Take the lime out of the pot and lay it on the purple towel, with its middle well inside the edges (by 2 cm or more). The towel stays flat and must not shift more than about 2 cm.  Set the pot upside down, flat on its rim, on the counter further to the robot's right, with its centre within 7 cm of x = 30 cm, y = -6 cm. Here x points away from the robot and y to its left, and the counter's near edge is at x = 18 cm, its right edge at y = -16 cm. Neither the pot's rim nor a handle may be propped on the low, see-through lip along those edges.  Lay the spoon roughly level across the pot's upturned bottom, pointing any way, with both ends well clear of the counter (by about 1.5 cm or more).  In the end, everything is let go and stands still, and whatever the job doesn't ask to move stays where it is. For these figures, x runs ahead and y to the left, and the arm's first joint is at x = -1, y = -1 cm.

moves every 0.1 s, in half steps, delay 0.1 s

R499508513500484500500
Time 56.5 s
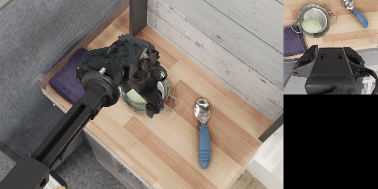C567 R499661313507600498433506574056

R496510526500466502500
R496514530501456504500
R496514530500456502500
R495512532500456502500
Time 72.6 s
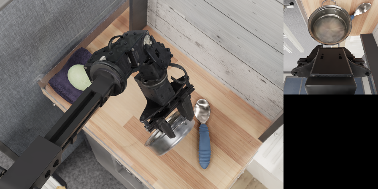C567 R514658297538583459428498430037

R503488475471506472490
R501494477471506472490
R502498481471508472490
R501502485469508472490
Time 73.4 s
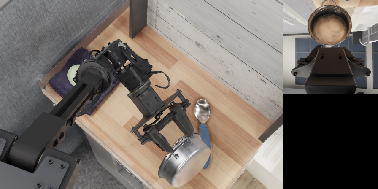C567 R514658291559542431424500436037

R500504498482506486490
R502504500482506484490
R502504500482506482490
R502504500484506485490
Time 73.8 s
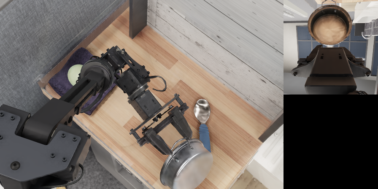C567 R514660290560527425422499437037

R502498502492504490490
R502494502499502494490
R502492502
R502490502501502494490
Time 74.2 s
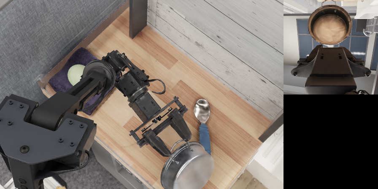C567 R514661290561521423422498438037

R502490500501504494490
R502490500501502496490
R502494500
R502494500
R502496500
hold
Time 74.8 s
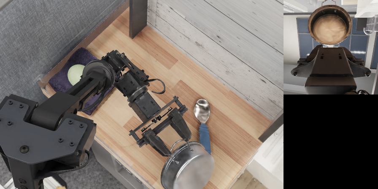C567 R514661290561519423422498438037

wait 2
R490518512
R481538525
R471548535505500505490
R465548543508500510490
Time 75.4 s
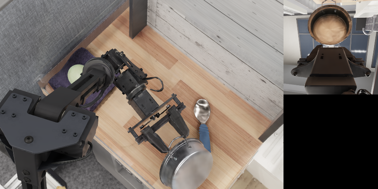C567 R513663292561518423421501438037

R464554541516500515490
R466560539516498517490
R469564534516498517490
R473564527516498515490
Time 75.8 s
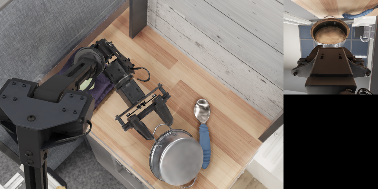C567 R507671300559528424421501439037

R483548516511498512490
R487542513511500512490
R488542511513502511490
R488542511510500510490
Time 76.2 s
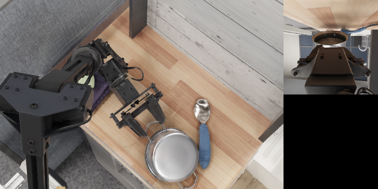C567 R504679303557536426421500439037

R490536508508500508490
R491528506508500506490
R491524506508500506490
R493524506506500507490
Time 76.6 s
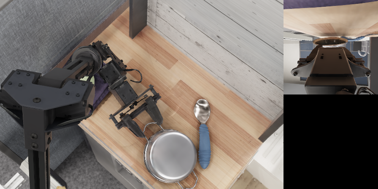C567 R504683304556540428421500438037

R493526506506500507490
R493528504508500506490
R493528504508500506490
R493522504506500507490
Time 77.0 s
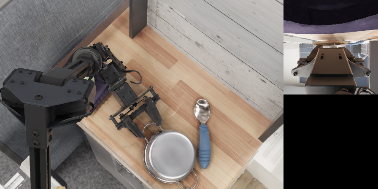C567 R503686304556543429421500438037

R492516502503500505490
R494512501
R495512503505500505490
R494512501
R494512501
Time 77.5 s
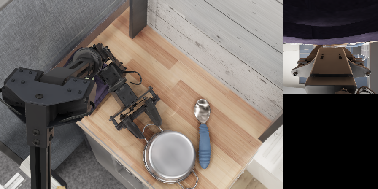C567 R503687304556544429421500438037

R494508501
R496506501
R498504500
hold
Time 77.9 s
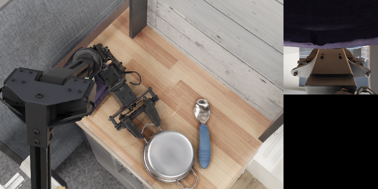C567 R503688305555546430421500438037

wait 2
R500500498498500500514
R500500498498500500514
R500500500498500498512
R502496500
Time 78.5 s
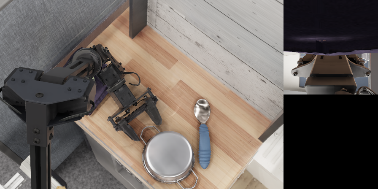C567 R502689305554547430421499439048

R502496500
R502496500
hold
R499468506511506502500
R495438513520512506500
R507442513528516508500
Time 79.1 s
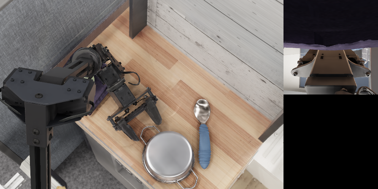C567 R502687305553549430420500440049

R523462509533518509500
R536480498531522511500
R544488494532522513500
R545490492533522511496
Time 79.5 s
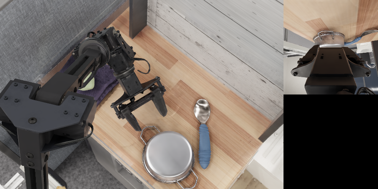C567 R504681307541565436413507451049

R545492492533522511500
R545490492533522511495
R547490491531522509500
R547490491533522509500
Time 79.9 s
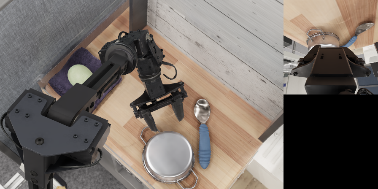C567 R511681307527580447407509465044

R545492492533522511500
R547490489533522509500
R549490489533522509500
R547490489533520509494
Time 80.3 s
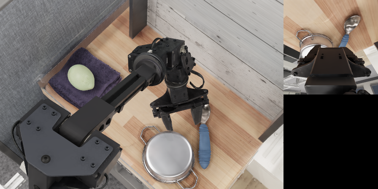C567 R518681307514592463402507480044

R549490489533522509494
R542496488531522509495
R541502489530520507500
R528500489519512504500
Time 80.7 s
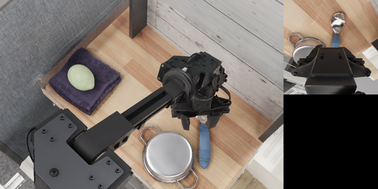C567 R525681307503599483400502495038

R516504490513510501500
R507512494511508502500
R503514493509506502500
R502516489509506504500
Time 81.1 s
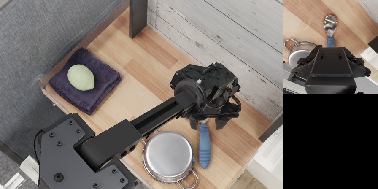C567 R528682308502600493400502502037

R500516492509504504500
R502518489507506505500
R502514489507506503500
R500510490
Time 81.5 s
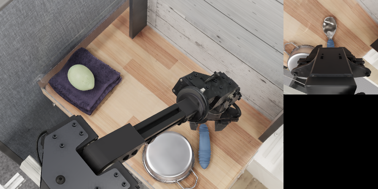C567 R528684308500600500400500506037

R500506490
R500502492
R500502492
R500504492
R501502494
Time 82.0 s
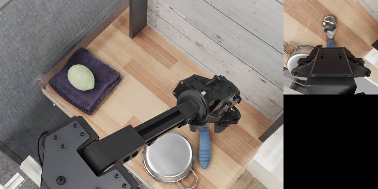C567 R528685307500600500400500507037

R501502496
hold
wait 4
R500514498
R502524498500498500500
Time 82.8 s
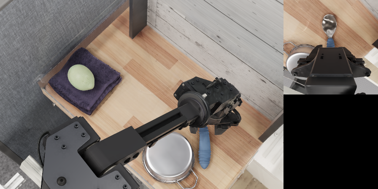C567 R528685307500600501400500507037

R499526496
R499520496
R500516498
R500518498
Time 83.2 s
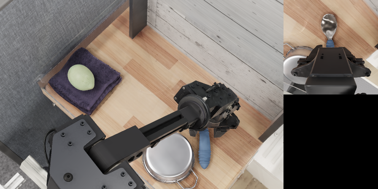C567 R528689306500600501400500506037

R500518498
R498518498
R498516500
R498514498
